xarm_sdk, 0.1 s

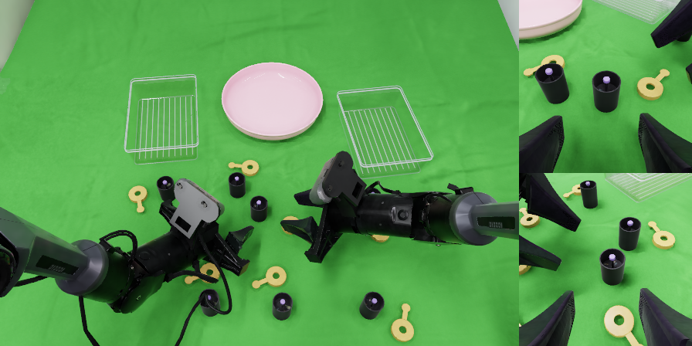R 372 -58 73, 31 78 -54, 92 -38 -2, 50. L 359 41 57, 70 -51 -50, -59 -81 0, 57. Camera 9 -25 688, 57 4 -82, 6 -100 0
right.set_servo_cartesian([371.6, -58.0, 72.8, -177.3, -57.6, 65.2])
right.set_gripper_position(425)
left.set_servo_cartesian([359.3, 41.4, 56.8, -179.9, -60.3, -36.3])
left.set_gripper_position(482)

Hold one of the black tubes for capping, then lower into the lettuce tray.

right.set_servo_cartesian([376.4, -81.8, 82.8, -180.8, -50.9, 68.1])
right.set_gripper_position(426)
left.set_servo_cartesian([368.7, 25.8, 40.1, -179.2, -60.5, -37.9])
left.set_gripper_position(480)
